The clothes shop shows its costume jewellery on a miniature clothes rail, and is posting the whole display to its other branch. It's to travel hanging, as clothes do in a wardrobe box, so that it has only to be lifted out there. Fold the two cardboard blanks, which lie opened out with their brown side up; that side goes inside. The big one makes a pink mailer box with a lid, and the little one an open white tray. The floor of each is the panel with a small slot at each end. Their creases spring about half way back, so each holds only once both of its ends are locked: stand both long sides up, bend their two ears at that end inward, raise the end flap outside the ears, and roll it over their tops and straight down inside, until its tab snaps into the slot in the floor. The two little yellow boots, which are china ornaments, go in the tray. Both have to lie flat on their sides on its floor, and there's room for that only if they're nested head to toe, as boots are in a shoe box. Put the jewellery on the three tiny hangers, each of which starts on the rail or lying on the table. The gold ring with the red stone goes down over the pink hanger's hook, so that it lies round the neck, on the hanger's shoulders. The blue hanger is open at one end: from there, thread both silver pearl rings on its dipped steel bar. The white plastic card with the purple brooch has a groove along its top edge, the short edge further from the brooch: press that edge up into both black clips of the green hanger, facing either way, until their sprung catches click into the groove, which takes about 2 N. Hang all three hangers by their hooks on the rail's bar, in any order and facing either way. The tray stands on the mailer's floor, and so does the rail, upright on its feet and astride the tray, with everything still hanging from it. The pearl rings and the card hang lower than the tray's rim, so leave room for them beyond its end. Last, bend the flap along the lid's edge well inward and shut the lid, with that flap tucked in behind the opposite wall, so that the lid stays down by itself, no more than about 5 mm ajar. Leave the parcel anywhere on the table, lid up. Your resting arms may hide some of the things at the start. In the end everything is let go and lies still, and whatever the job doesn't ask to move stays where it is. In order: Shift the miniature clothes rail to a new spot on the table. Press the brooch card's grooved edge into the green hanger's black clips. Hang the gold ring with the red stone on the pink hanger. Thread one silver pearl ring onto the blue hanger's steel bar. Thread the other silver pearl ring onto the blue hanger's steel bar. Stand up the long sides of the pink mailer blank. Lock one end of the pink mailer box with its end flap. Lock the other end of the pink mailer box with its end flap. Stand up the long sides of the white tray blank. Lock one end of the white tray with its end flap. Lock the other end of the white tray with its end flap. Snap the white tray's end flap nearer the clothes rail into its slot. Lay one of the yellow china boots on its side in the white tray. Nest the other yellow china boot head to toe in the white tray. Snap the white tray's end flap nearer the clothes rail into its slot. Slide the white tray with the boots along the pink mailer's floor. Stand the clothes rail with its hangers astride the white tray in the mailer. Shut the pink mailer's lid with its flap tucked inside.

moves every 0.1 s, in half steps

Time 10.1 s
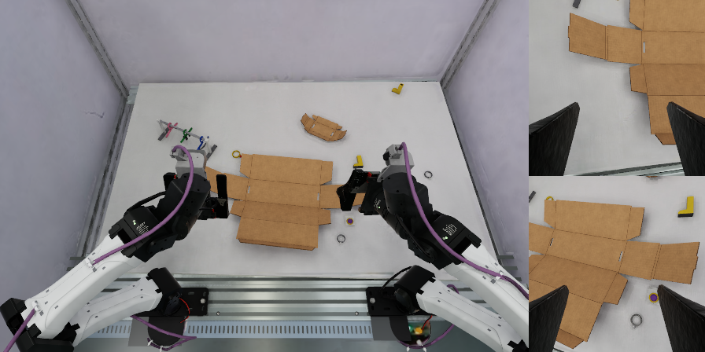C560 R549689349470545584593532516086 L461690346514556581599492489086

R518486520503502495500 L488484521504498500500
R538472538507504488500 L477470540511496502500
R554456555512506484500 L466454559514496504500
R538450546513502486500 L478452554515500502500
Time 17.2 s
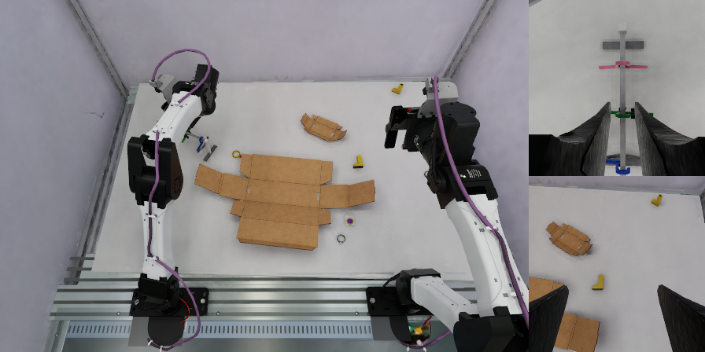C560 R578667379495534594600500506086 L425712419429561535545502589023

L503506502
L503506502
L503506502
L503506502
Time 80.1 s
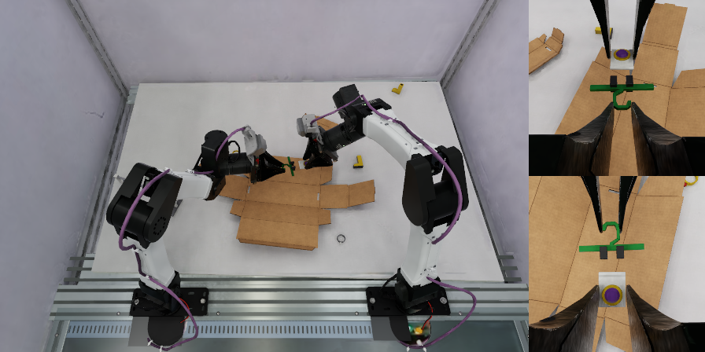C560 R520709377419557487485501599025 L508709376598511516517499401016

R487504499497494505490
R486498501499496506490
R486496501499496506490
R487496502499496506490
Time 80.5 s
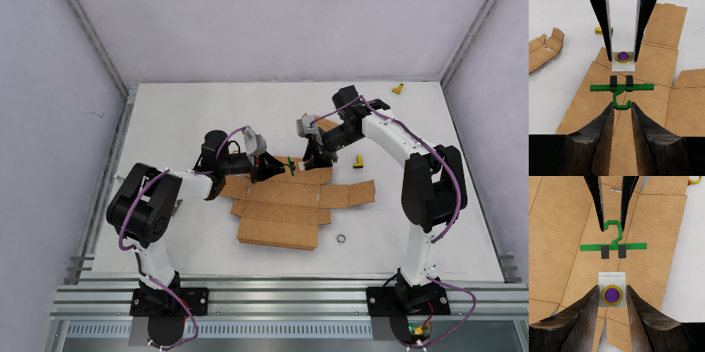C560 R520710377419557486485502599025 L508709376598511516517499401016

R487496502500496504490
R491494504
R495494501
R497494501
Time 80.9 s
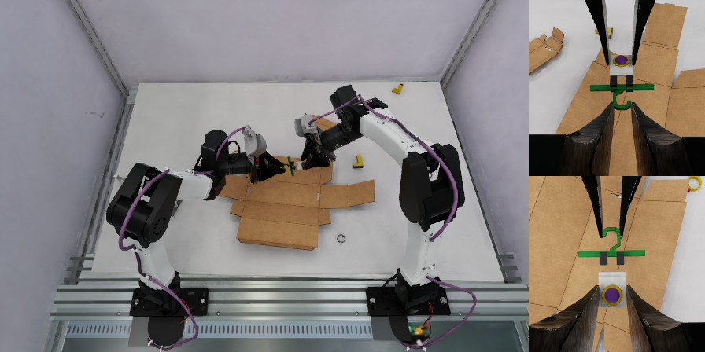C560 R518710377418555485483502599025 L508709376598511516517499401016

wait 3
R500500500
R497500501
R494500499
R494502499
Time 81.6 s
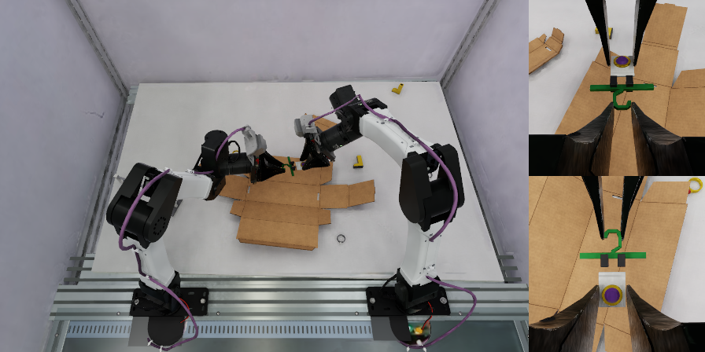C560 R518709377418555484482502598025 L508709376598511516517499401016

R495502501
R498502503
R500502504
R500502504
R500502504
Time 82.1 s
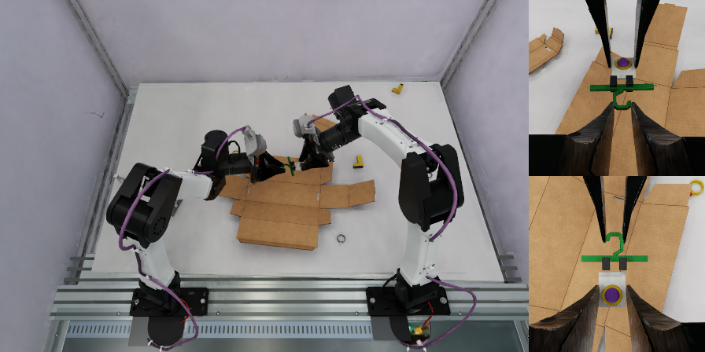C560 R517709377418555484482502598025 L508709376598511516517499401016

R500502504
hold
hold
hold
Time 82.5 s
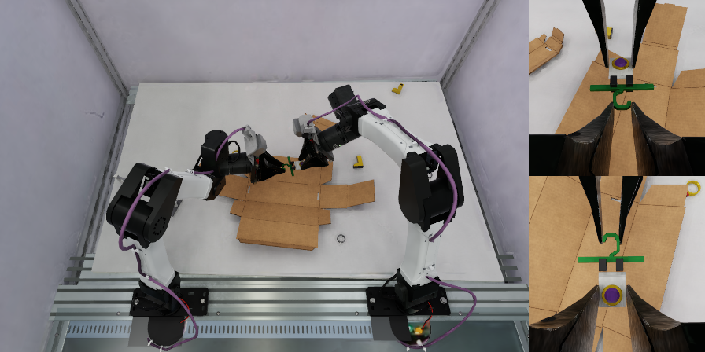C560 R517709377418555485483501598025 L508709376598511516517499401016

hold
R504504498
R504502498
R504504498
R504504498
R504504498
R504504498
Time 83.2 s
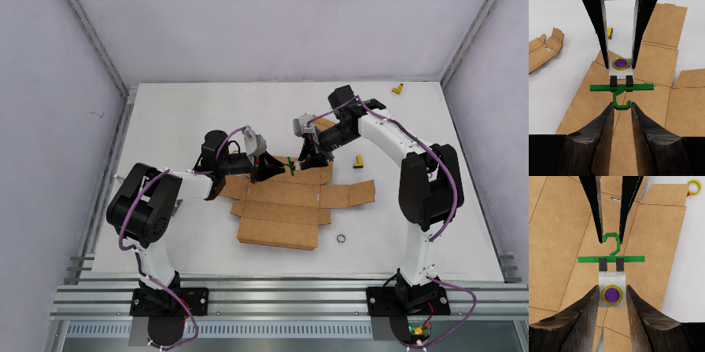C560 R517710377418555485483501598025 L508709376598511516517499401016

R503502499
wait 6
R502498504
R502498504
R502496504
R501496503
hold
R499496502
R499496502
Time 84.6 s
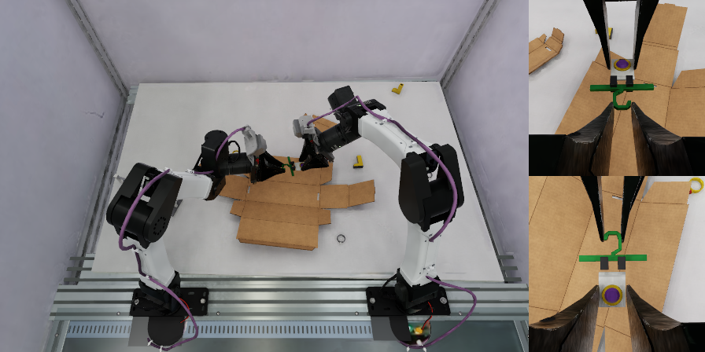C560 R517710377418555484483502598025 L508709376598511516517499401016

R499496502
R498496503
R498496503
R498498503
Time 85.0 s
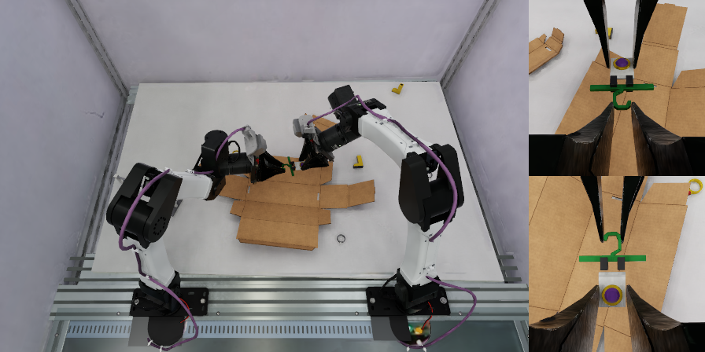C560 R517709377418555485483501598025 L508709376598511516517499401016

R499500502
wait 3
R496502500
R494502499
R494502499
R496502500
R496502500
R496502500
R496502500
R495502501
R495502501
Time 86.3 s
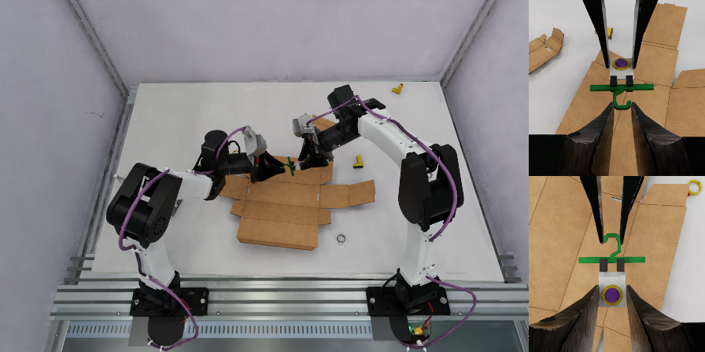C560 R517709377418555485482501598025 L508709376598511516517499401016

hold
hold
hold
hold
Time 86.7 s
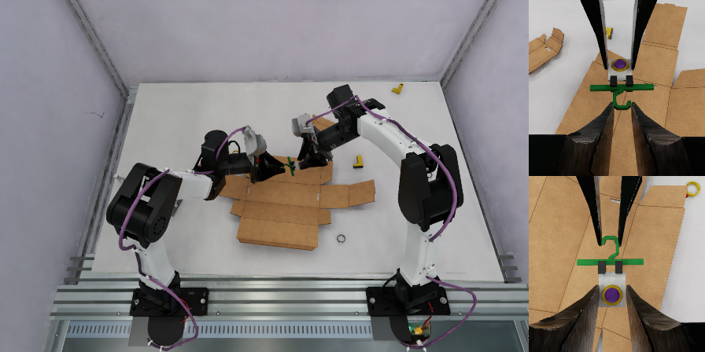C560 R516709377418555485483501598025 L508709376598511516517499401016

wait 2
R499502497
R496502495
R494500494
R492500493
R494500494
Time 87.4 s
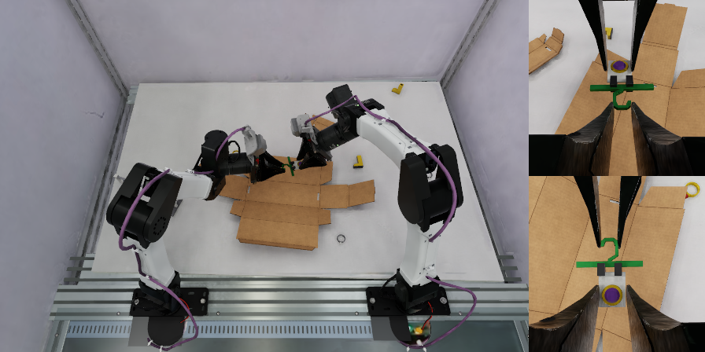C560 R516709378418555485483501599025 L508709376598511516517499401016

R494500494
R497500494
R497502494
R497500494
R497500494
R497502494
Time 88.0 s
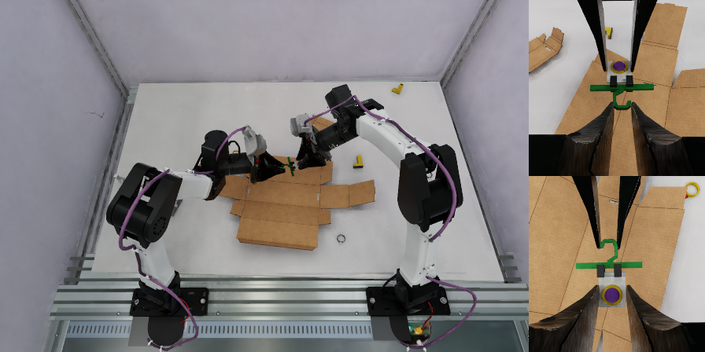C560 R515709378418555485483501599025 L508709376598511516517498401016

R497500494
R499500495
R499498495
R498496496 L501496503
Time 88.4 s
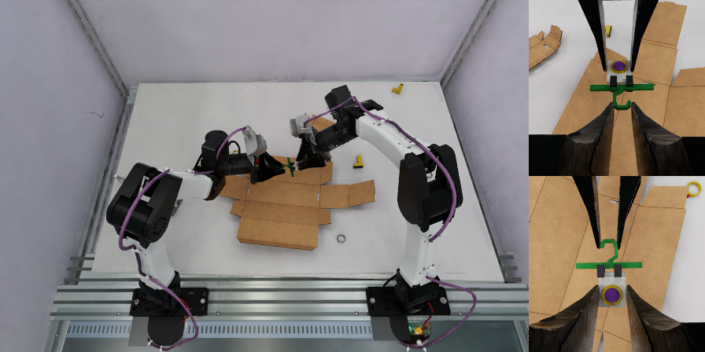C560 R515710377418556485483501599025 L507710376598511516517497401016

R498496496 L501494503
R499496497 L501494503
R499496497 L501494503
R499496497 L501494503
R499496497 L501496503
R499496497 L501496503
R499498497 L501496503
L501496503
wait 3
R496500495
R494500494
